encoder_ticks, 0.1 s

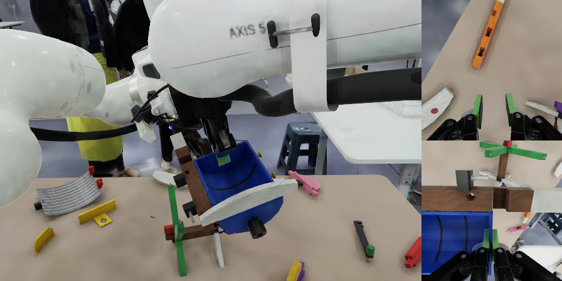R joints 45 -7 7 -106 -20 101 -50, 389 -30 304, 28 -16 -95, 92 33 22, 5. L joints -38 35 18 -77 -34 120 47, 667 14 130, 5 -40 -91, -83 -52 19, 35. Camera -90 -28 567, 90 3 -44, 3 -100 -2
2565,1968,2131,841,1825,3199,1477,5,1613,2441,2247,1167,1664,3414,2586,35

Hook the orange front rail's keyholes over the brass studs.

2565,1968,2131,841,1825,3199,1477,0,1630,2484,2223,1205,1650,3438,2646,35
